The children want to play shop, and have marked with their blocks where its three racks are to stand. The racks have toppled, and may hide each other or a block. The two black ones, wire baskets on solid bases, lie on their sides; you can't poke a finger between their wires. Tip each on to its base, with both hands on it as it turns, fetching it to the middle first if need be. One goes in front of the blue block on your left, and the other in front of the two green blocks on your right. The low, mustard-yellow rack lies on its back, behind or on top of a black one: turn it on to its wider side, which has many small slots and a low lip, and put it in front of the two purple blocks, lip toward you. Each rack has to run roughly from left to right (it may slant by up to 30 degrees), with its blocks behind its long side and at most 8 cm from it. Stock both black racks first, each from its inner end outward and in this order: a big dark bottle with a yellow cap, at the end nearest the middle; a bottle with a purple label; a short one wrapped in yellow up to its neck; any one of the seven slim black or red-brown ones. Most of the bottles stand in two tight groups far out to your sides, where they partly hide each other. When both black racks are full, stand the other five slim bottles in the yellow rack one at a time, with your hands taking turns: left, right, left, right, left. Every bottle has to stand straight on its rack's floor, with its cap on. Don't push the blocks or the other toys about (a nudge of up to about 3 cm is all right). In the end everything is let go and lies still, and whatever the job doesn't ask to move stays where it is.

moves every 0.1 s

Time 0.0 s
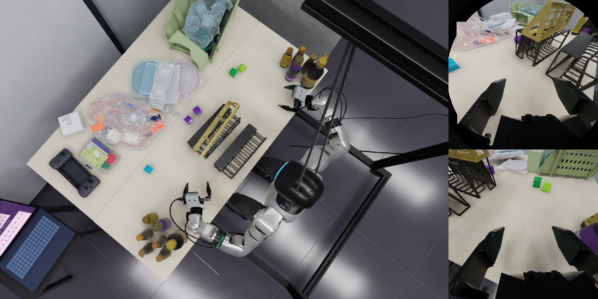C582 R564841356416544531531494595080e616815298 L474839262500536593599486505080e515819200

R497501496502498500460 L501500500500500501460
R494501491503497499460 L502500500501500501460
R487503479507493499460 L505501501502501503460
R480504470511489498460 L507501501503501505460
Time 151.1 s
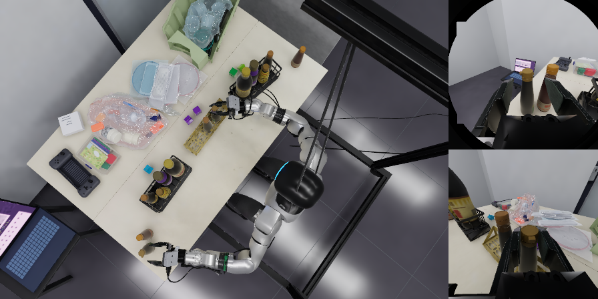C582 R487818335400504496495499600023e575814318 L430818195400505507507498600052e522809188

R495498492
R495497492
R496498494
R497498496
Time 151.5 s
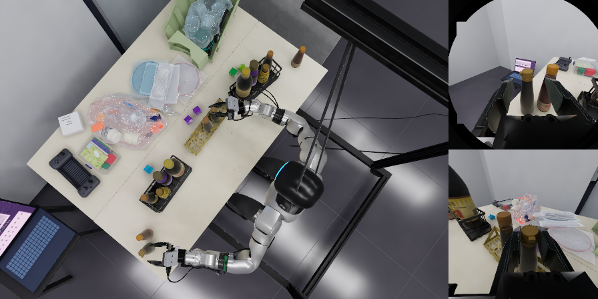C582 R486818333400504494494499600023e575814318 L430818195400505507507498600052e522809188

R499498497
R499498499
R500498499
hold
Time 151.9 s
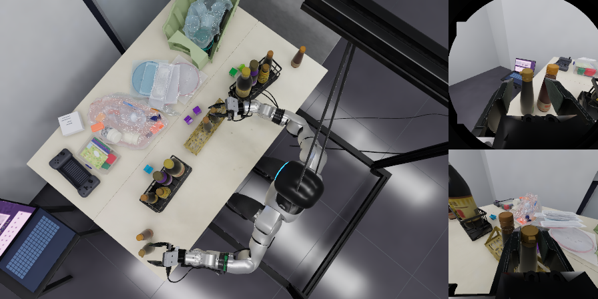C582 R485818333400504493493498600023e574814318 L430818195400505507507498600052e521809188

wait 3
R500503502 L494501500
R500507502 L487503500
R500507503 L479505501
R500505501 L475507501498501500500
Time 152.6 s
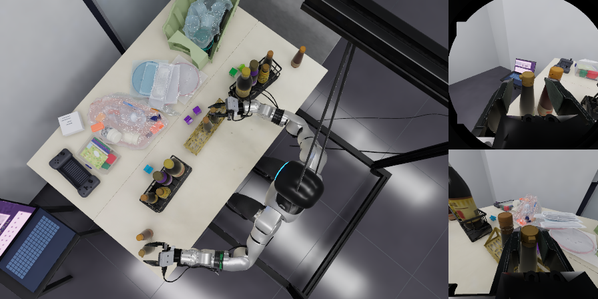C582 R485818333400502493493499600023e574814318 L424819195400504506506497600052e517810191

R501505501499501498519 L478508500
R501505500499501498519 L483509499497500499500
R503503500499500498516 L489506500
R506502501 L491503501
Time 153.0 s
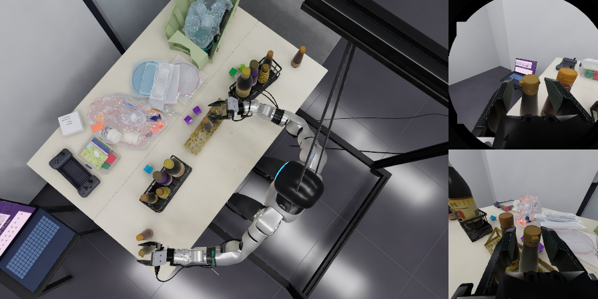C582 R486818333400503493493498600041e575814318 L419821195400505506506498600052e511810196

R513494501 L495501502498501500460
R519487501 L497499502498501500460
R524483501499503500515 L499498503499501501461
R526484500499505500515 L499498504499501501477
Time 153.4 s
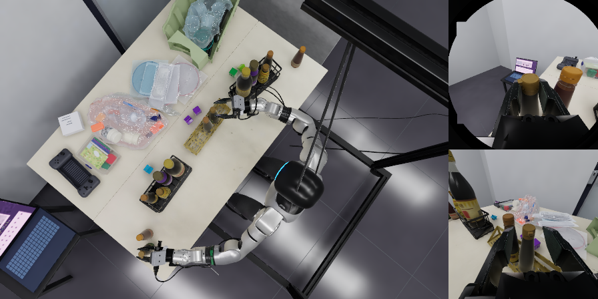C582 R493814334400504495495498600051e582813319 L418822194400506506505499600024e509810197

R532487502500511501508 L499497504499501501477
R537490505501515502500 L499497504499502501477
R540492506502519503500 L499494504
R540491507502520504500 L499490503
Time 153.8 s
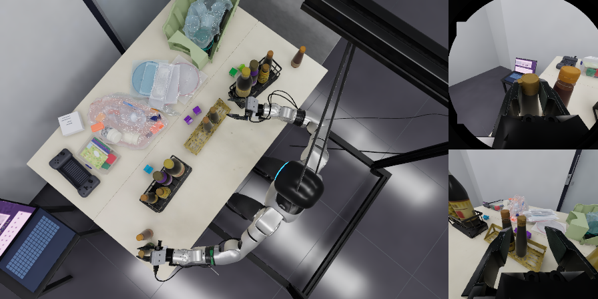C582 R506812336401503514514497599055e596813317 L418822195400506507507500600024e510810197

R526491505502514503500 L499491501
R527491506502514503500 L506478502
R533494509502518503500 L512466502
R528498506502514502500e520504484 L510468505
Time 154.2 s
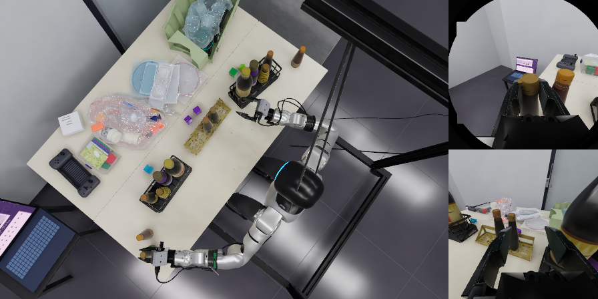C582 R516810338405500532532496595055e605813312 L421818195401508507507502600024e513807193

R528494506503515503500 L508469509504501503490
R534496509504518502500 L511470504503499502490
R528500507502514500500 L509476502
R528496510502513501500 L504482503503500503490
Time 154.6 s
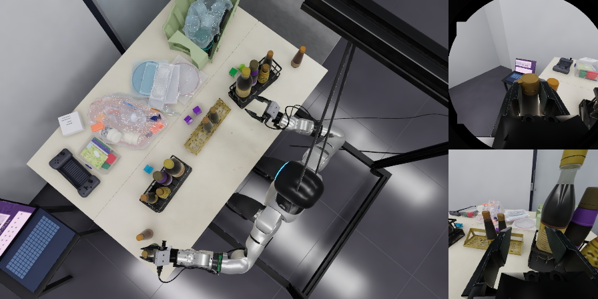C582 R526809340412496548548495587055e612813306 L424811197401508507507501600024e516805189

R532499515501515500500 L499488501503500503490
R530503514501513499500 L499491499502499503490
R528502518500511499500 L500492499
R530504523499511499500 L500493498
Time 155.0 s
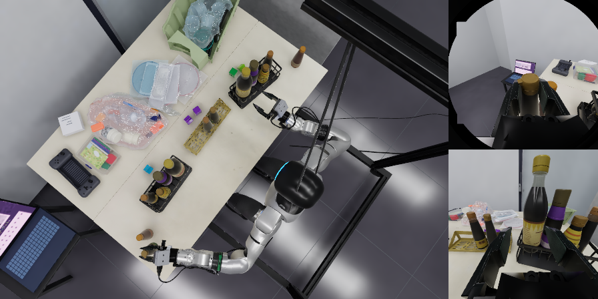C582 R536808345420495560560495580055e616812302 L424810197400506507507500600024e516804189

R534507528497512498500 L500494499
R535508530497512498500 L500497499
R536508531496512497500
R537509531496512497500
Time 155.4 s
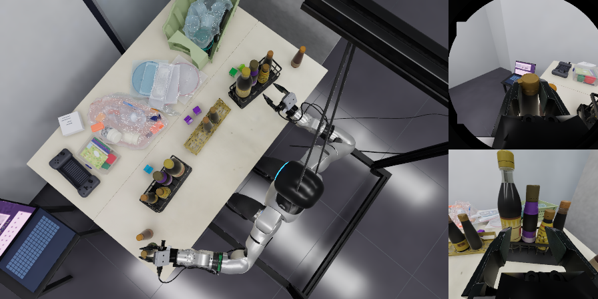C582 R547810355429498570570497571055e619810299 L424809197400505507507499600024e516804189

R526508522497508498500
R526507522497508498500
R531509525496509497500
R537510530496512497500
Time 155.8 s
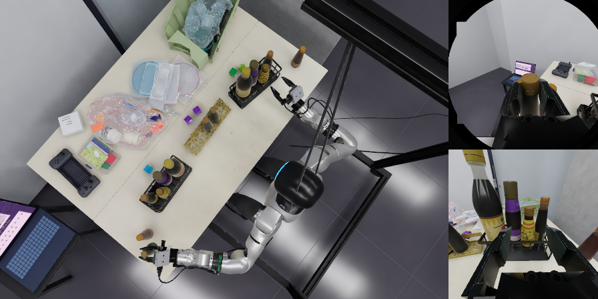C582 R555811363436501576576498564055e621809298 L424809197400505506506499600024e516805189

R528508522497509497500
R528508522497509497500
R531509525496509497500
R538510530495511496500
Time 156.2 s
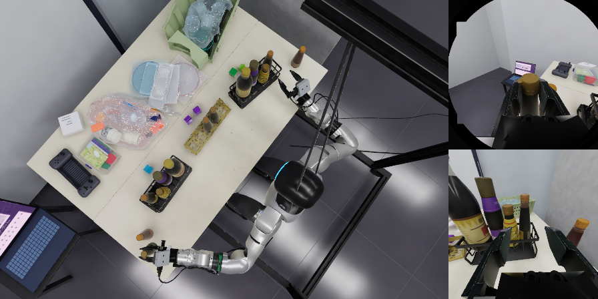C582 R564812371443503582582499557055e621808298 L424809197400505507506499600024e516805189

R529509522496509497500
R529508522497509497500
R532508524497510497500
R538510528496511496500
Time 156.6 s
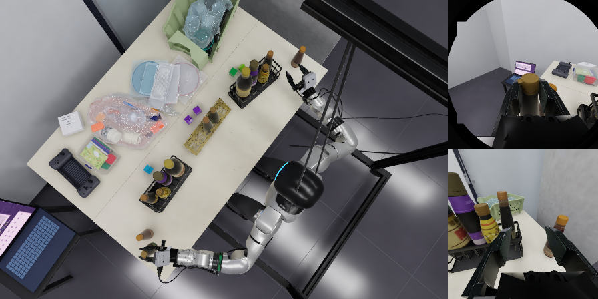C582 R572814379451506587587500549055e620807300 L424809197400505507506499600024e516805189

R530508521496509497500
R527508519496508497500
R524507518497507497500
R523507519497507497500
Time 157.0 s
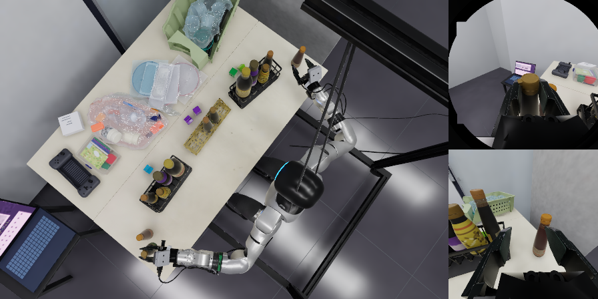C582 R579815386458509590591500542055e619807302 L424809197400505507506499600024e516805189

R521507516497506497500
R519507512497505497500
R517507510497505497500
R513506507498504497500
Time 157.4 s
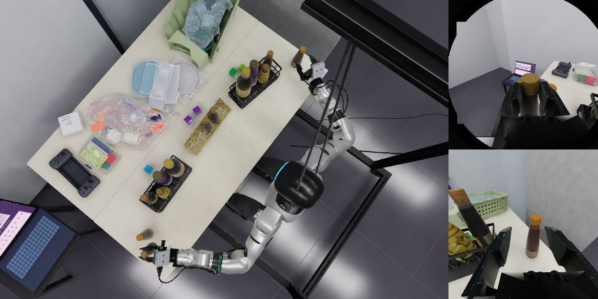C582 R583815390462510592593501538055e618807304 L424809197400505507506499600024e516805189

R511505506498503497500
R510506506498502497500
R509506508498503497500
R510507508498503497500
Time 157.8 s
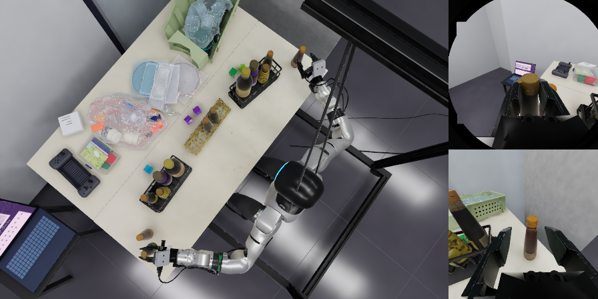C582 R584816392464510593593501536055e617807306 L424809197400505507506499600023e516805189

R509507506498502497500
R509506503498502497500
R507504501499501497500
R506504501499501497500
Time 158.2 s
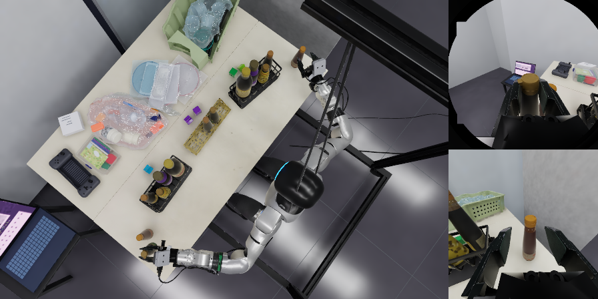C582 R585816393464511593593502536055e616807306 L424809197400505507506499600023e516805189

R506504501499501497500
R507503501499502497500
R505503500
R504502500
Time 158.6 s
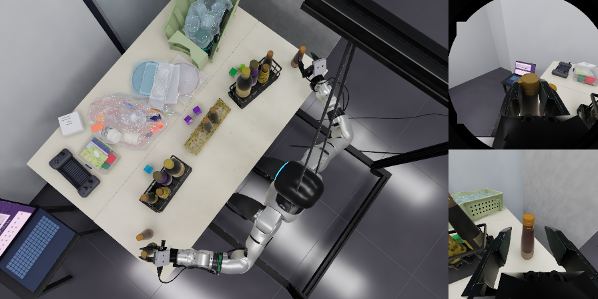C582 R586817393465512593594500535055e617806306 L424809197400505507506499600023e516805189

hold
hold
hold
hold
L504500506500502500490
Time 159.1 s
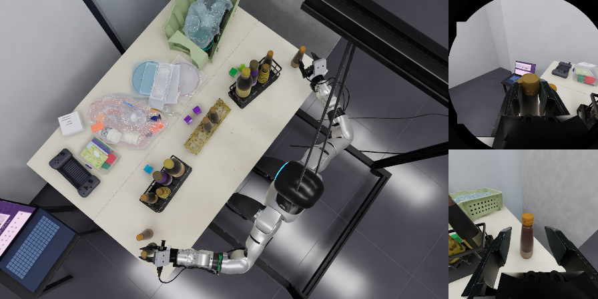C582 R586817393465513593594500535055e617806306 L424809197400505507507499600023e516805189

L508500512500504500490
L515499524500507500490
L519498532500508500490
L520498534501509500490
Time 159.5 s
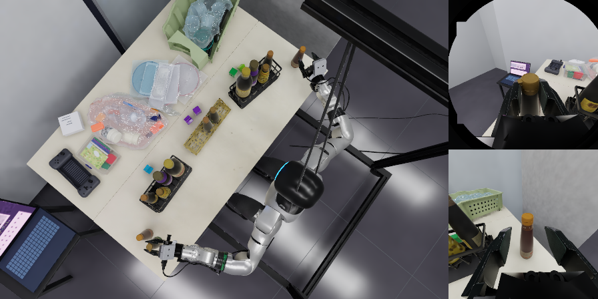C582 R586817393465513593594500535055e617806306 L429809205401506514514500599023e520805187

L520497535501509500490
L521497535501509500490
L523498537500509500490
L516498525500506500490
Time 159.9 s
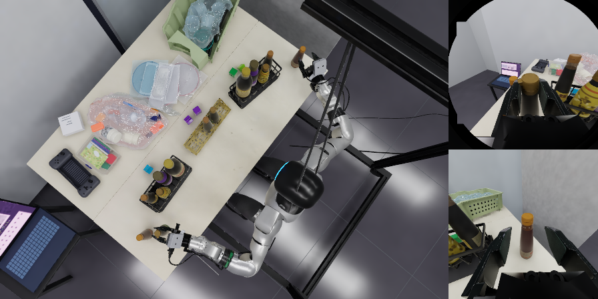C582 R586817393465513593594500535055e617806306 L436808217403505525525500597023e523806186

L516499525500506500490
L518502527500507499490
L523503535500509499490
L516503524500506499490
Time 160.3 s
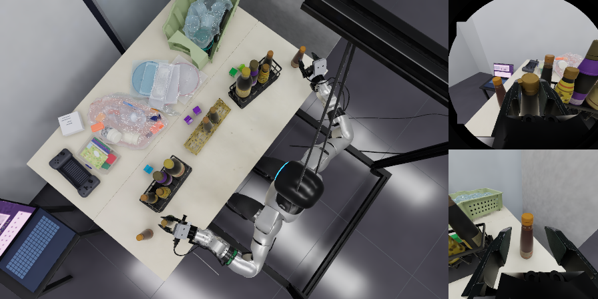C582 R586817393465513593594500535055e617806306 L442807227406504533533500594023e524806185

L517503524500506499490
L519503527500507499490
L523504535500509499490
L516504524500506499490
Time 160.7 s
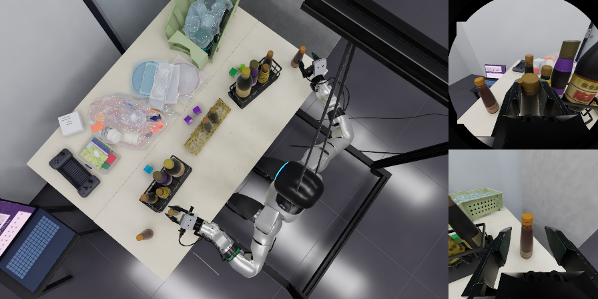C582 R586817393465513593594500535055e617806306 L449807237409504542542499591023e524806185

L516503524500506499490
L519503527499507499490
L523502535499510499490
L516503525499507499490e496507505
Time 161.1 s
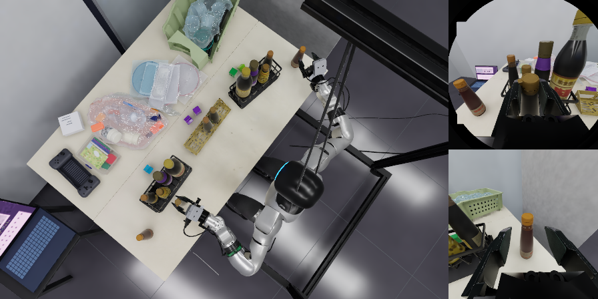C582 R586817393465513593594500535055e617806306 L455807246413504550550499587023e522807187

L516503525499506499490e495508507
L519504528499507499490
L524503535499509500490
L517504524499506500490
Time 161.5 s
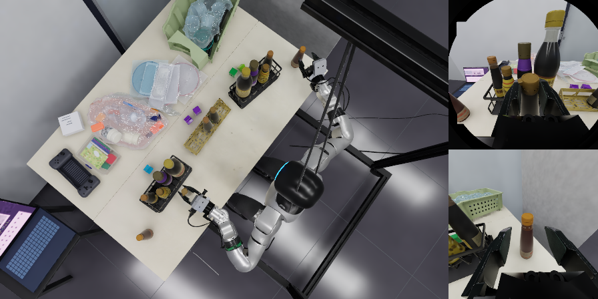C582 R586817393465513593594500535055e617806306 L461807256418504557557498582023e519809190

L516505525498507500490
L518505529498508499490
L522503536498510500490
L516505524498507499490
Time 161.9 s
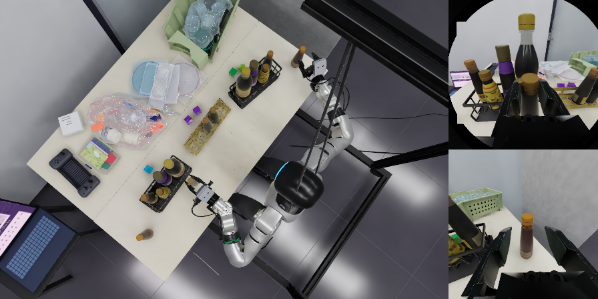C582 R586817393465513593594500535055e617806306 L467806266424504565565498576023e514811194

L512508526498507499490
L510507532498508499490
L511505540499511500490
L509510541497511499490
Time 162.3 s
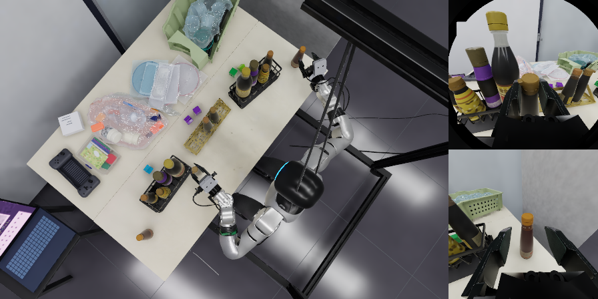C582 R586817393465513593594500535055e617806306 L471806278431503573573498569023e509813201

L507511542497512499490
L506509543497512499490
L503509528497508499490
L504508529497508500490
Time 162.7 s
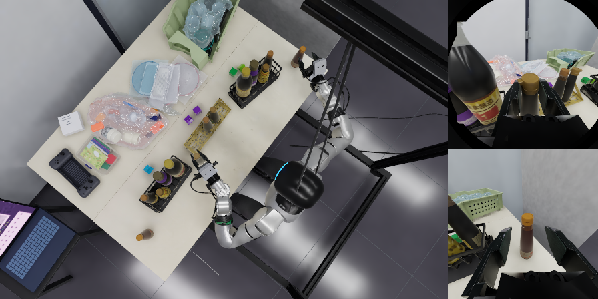C582 R586817393465513593594500535055e617806306 L473808290441505580580498559023e504815211

L505506535498510501490
L506502544499512501490
L504504529499508501490
L504505529499508501490
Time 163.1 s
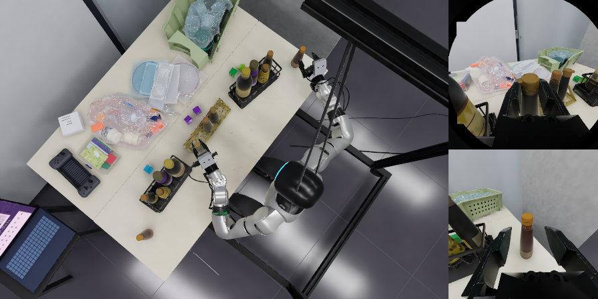C582 R586817393465513593594500535055e617806306 L474810302450506586586498550023e502816219

L505504535499510501490
L506500542500512501490
L504501528499508501490
L503506523499506501490
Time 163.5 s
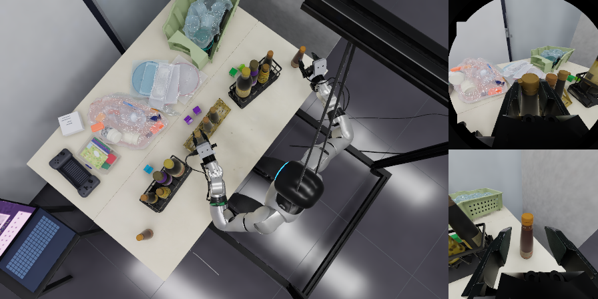C582 R586817393465513593594500535055e617806306 L474811312459507591591498541023e501815226

L504507522500506502490
L505506523501507502490
L504502516501505502490
L504502510501503502490
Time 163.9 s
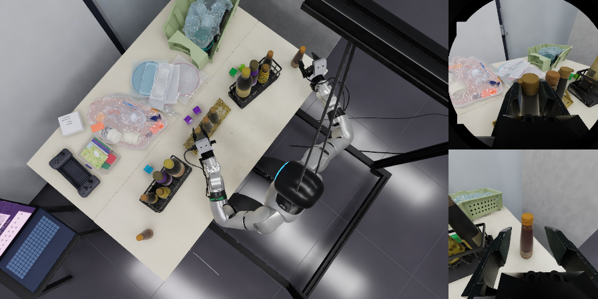C582 R586817393465513593594500535055e617806306 L474815317463508593593498537023e501816230

L504503508501502502490
L505503507501502502490
L505505506
L505504506
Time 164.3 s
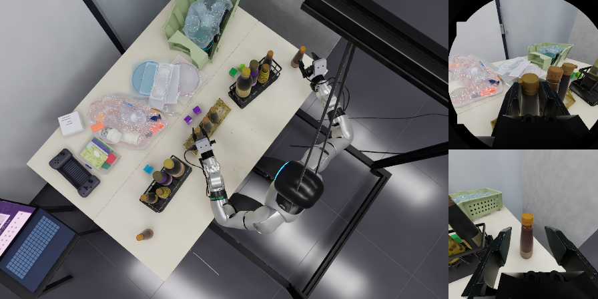C582 R586817393465513593594500535055e617806306 L474818317463508592593498537023e502817230

L506500506501502501490
L506500506501502502490
L506502506501502502490
L506501506501503501490
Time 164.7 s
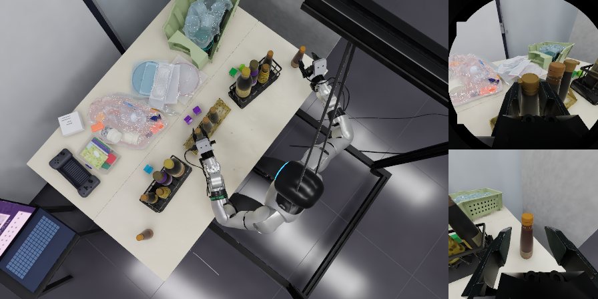C582 R586817393465513593594500535055e617806306 L474820317463508592593498538023e503817230

L506498506501503501490
L506496506501503501490
L506495505
L506495505
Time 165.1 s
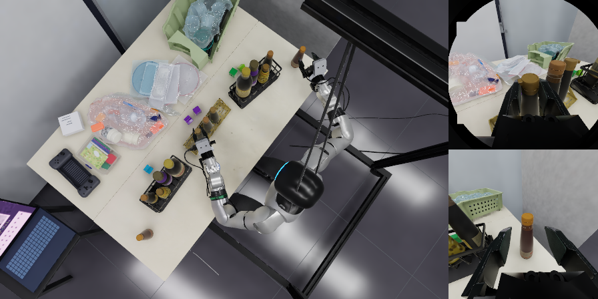C582 R586817393465513593594500535055e617806306 L474821317463508593593498537023e503818230

L506495505
L505495505
L504496504
L502497502
